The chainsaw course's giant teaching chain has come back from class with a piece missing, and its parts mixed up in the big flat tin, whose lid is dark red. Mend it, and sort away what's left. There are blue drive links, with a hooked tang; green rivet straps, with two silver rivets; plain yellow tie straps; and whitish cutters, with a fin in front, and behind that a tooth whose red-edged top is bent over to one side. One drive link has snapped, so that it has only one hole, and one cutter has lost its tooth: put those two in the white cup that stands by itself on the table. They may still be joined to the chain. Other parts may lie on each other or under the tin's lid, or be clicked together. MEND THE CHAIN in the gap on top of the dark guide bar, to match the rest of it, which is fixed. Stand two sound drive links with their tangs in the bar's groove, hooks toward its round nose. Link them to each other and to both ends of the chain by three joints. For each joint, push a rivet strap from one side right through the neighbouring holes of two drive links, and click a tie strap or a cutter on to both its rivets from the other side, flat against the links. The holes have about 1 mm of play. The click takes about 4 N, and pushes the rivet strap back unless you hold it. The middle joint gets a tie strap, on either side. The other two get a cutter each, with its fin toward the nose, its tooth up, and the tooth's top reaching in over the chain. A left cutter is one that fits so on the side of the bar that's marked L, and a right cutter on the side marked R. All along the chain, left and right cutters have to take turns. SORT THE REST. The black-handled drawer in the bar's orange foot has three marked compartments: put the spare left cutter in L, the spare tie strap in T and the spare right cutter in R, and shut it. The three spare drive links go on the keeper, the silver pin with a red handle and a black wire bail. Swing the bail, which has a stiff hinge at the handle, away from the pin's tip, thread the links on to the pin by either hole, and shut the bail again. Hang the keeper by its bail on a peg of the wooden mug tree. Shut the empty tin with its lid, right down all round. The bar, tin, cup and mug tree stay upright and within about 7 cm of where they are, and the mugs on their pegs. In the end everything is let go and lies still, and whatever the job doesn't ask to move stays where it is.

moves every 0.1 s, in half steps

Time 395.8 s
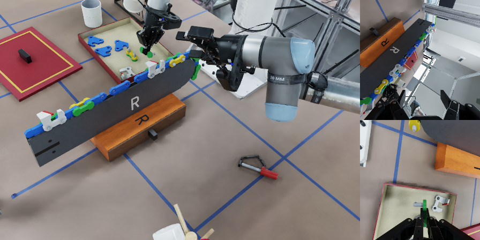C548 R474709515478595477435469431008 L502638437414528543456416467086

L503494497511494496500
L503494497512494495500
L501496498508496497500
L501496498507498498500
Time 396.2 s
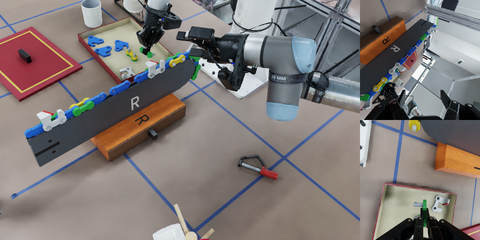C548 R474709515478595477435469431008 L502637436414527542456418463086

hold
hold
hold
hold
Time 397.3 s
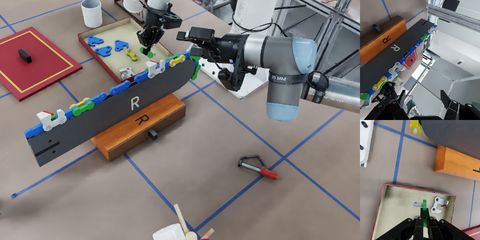C548 R475708514480595475438468429008 L503637436414527543456419461086

R523432422486456498492
R529410403480444499492
R532392390476434500492
R533374383470426503492
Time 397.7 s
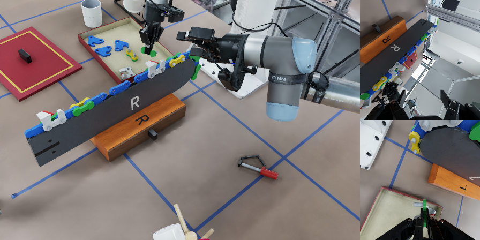C548 R478698503487593465454463419008 L503637436414527543456419461086

R534360379467422508492
R533350380463420512492
R530344386461422517492
R527346396459426520492
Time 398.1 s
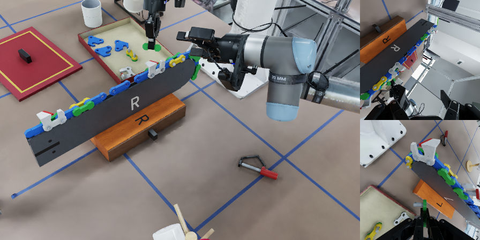C548 R481681489497586449484449415008 L503637436414527543456419461086

R525352408460432521492
R522366423463440521492
R517386441469450521492
R513414458476464516492
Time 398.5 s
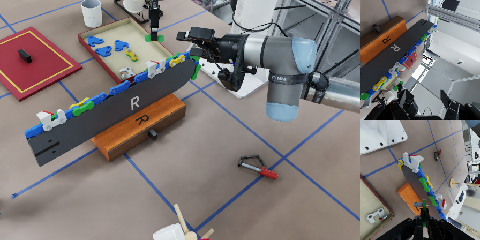C548 R484666479505578437510437423008 L503637436414527543456419461086

R508444473484476510492
R506466484490486505492
R504482493495494503492
R503490497
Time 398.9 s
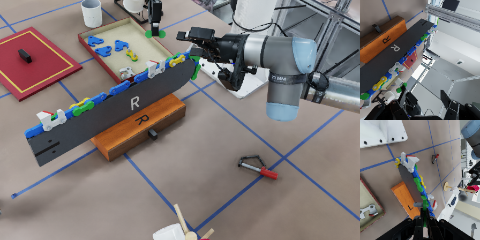C548 R485661476508574434518434427008 L503637436414527543456419461086

R501494498
R501494498
R503496500
hold
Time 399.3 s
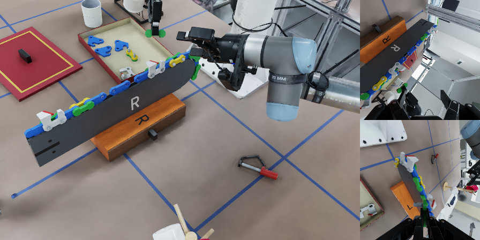C548 R485660476507574433518433428008 L503637436414527543456419461086

hold
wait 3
R501502496500498500492
R504498483495492503492
R510494464488482508492
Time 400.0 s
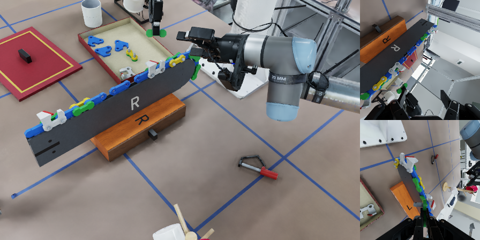C548 R485660476508574433518433428008 L503637436414527543456419461086

R514486441478470516492
R520478422469460523492
R526470403461452532492
R528462392453446539492
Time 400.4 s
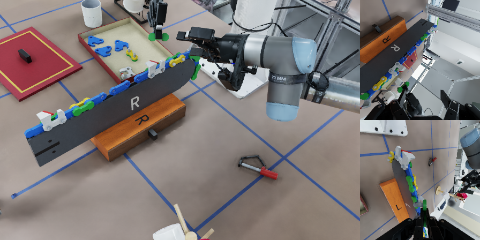C548 R487658469512568428532428438008 L503637436414527543456419461086

R530454383448442545492
R530448380443442551492
R529442382440444554492
R525438389439446555492
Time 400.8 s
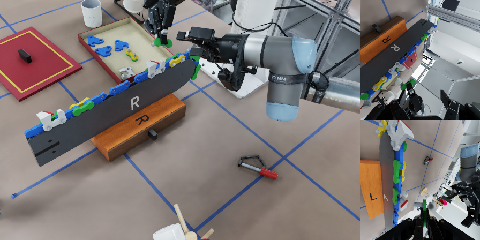C548 R492651453520551417561427470008 L503637436414527543456419461086

R523436398439452555492
R519438411441458552492
R515444425446464546492
R512452441455472540492
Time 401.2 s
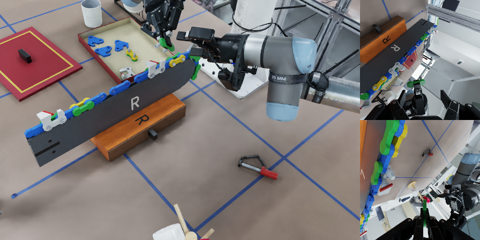C548 R495644442527535410579438500008 L503637436414527543456419461086

R507464458467480529492
R502476473477488520492
R500486484488494511492
R498494493493498505492
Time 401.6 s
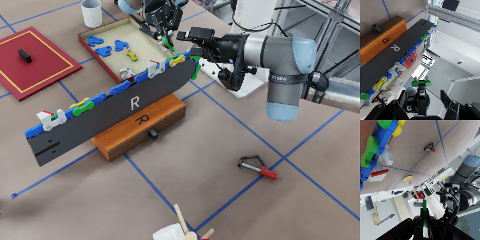C548 R495641438530528409584447511008 L503637436414527543456419461086

R498498496
hold
hold
hold
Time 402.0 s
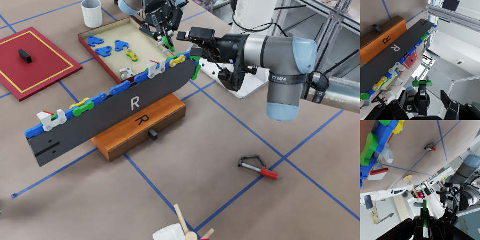C548 R495640438530527409584447512008 L503637436414527543456419461086

hold
hold
hold
hold
L493502505498498499490
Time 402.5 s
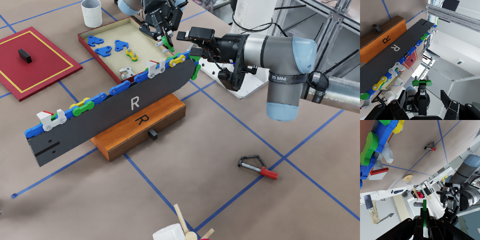C548 R495640437530527408584447512008 L503637436414527543456419461086

L488504508498498499490
L481506510498496499490
L478504513
L478506513
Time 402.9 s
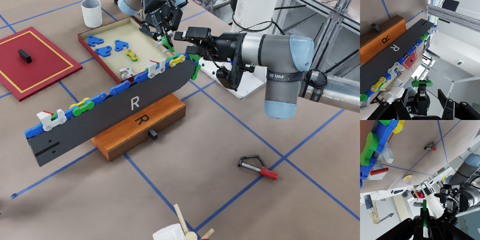C548 R495640437530527408584447512008 L501637437413527542456419461076

L478508510
L481508510
L482508508
L483506507
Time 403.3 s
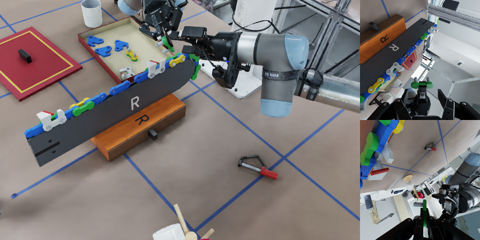C548 R495640437530527409584447512008 L498638439413527541456419461076

L483506507
L488506505
L488506505
L490506505
